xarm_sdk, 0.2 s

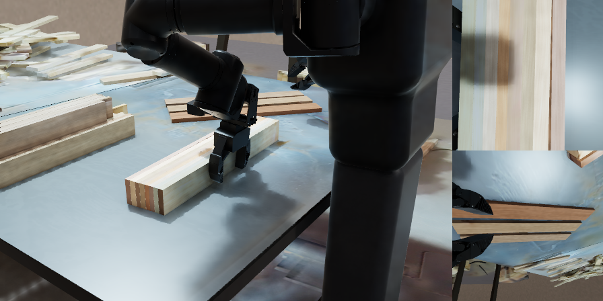R 405 -439 129, 78 -18 -60, 49 -42 76, 35. L 321 38 -8, 8 1 -100, 5 -100 0, 94. Camera -306 910 533, 54 -74 -39, -81 -59 0
right.set_servo_cartesian([404.5, -439.0, 129.1, 128.1, -13.9, 66.0])
right.set_gripper_position(317)
left.set_servo_cartesian([320.9, 37.9, -8.5, -179.9, -4.5, 2.6])
left.set_gripper_position(850)

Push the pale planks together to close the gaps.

right.set_servo_cartesian([403.8, -437.5, 139.0, 128.0, -13.8, 66.2])
right.set_gripper_position(324)
left.set_servo_cartesian([324.4, 40.1, -2.5, -179.8, -5.8, 3.7])
